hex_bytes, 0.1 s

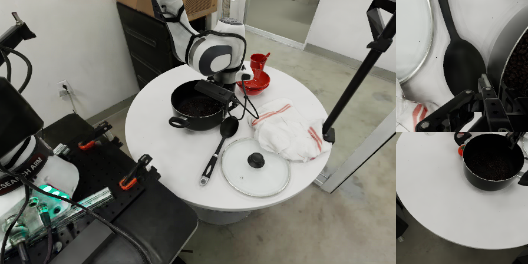R 80 566 581, 1 100 0, -76 1 65, 9. Camera 652, -3 76 65, 100 4 0

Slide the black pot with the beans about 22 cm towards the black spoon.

7FE832800800800800E87
